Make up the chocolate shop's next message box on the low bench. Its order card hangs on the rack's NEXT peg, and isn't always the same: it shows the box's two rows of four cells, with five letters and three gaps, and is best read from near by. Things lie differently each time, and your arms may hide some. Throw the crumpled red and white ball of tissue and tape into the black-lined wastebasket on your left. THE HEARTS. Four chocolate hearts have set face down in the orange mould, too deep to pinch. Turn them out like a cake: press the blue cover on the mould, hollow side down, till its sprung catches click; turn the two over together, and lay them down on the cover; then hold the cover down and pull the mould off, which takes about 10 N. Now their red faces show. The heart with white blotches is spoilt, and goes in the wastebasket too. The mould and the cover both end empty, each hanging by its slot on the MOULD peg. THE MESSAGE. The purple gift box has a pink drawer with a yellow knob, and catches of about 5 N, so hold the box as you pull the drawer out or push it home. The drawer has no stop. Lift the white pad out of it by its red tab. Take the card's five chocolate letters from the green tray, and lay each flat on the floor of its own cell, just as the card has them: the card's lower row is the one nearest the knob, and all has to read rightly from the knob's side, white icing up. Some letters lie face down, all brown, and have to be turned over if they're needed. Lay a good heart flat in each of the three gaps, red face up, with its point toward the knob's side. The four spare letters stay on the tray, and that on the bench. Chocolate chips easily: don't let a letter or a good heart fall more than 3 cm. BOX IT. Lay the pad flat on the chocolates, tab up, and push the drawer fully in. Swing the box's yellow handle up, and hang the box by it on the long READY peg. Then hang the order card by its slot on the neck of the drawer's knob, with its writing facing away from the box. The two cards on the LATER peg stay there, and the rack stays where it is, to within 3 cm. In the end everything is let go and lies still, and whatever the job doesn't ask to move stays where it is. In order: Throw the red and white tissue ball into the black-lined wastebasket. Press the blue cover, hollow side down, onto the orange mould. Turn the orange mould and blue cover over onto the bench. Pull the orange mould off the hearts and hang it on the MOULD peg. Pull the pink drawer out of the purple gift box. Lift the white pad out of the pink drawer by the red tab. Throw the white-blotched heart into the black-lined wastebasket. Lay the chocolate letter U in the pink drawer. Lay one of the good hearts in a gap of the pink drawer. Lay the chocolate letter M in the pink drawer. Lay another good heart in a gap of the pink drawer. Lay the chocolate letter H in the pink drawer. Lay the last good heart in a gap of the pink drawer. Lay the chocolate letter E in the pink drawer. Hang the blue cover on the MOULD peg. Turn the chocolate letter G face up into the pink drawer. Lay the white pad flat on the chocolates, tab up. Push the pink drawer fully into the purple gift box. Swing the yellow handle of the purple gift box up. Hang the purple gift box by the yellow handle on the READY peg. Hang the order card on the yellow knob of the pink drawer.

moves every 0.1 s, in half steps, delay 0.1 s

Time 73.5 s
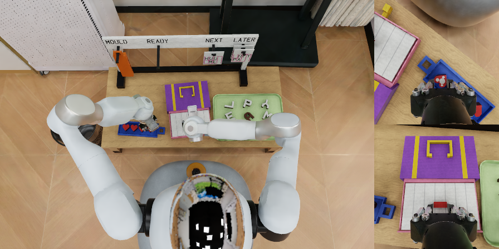C573 R502832354497593536599500510036e590734314 L449838348500600500421500439033e407689314

R497440512500500500490
R492456554
R489480590499500502490
R495494615
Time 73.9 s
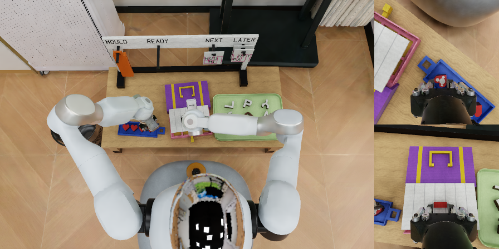C573 R500824359496594535599500511036e589730316 L449838348500600500421500439033e407689314

R495494622
R495496619
R495498615
R499500593499504497490e450500512
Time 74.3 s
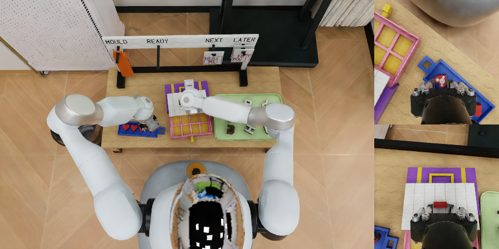C573 R498824382495594534599501512036e580728319 L449838348500600500421500439033e407689314

R501502574
R501514540
R506522518
R504516505
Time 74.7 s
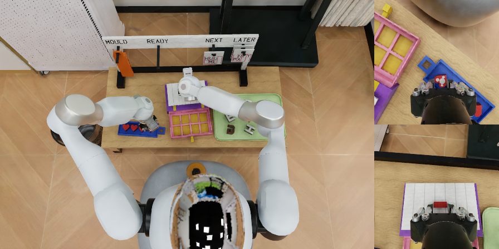C573 R497826394497594534600500510036e572728321 L449838348500600500421500439033e407689314

R502506501
hold
hold
R502500501500500500517 L501484498
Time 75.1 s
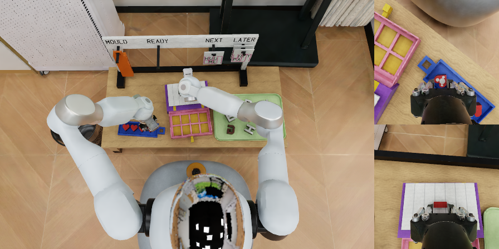C573 R497827394497594534600500510036e572729321 L449838348500600500421500439033e407689314

R502500501500500500517 L500464500
R502500501500500500513 L494440501
L492426502
R502478501e507476507 L452444501
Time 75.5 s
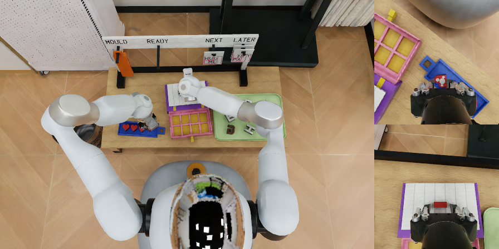C573 R497827394497594534599500510051e572728321 L449830348500600500421500439033e404684311

R503456499e514466511 L414466503e436482444
R531450491 L381486499e428498437
R555464473500496500500 L377494504
R584486455496496500500 L373498508
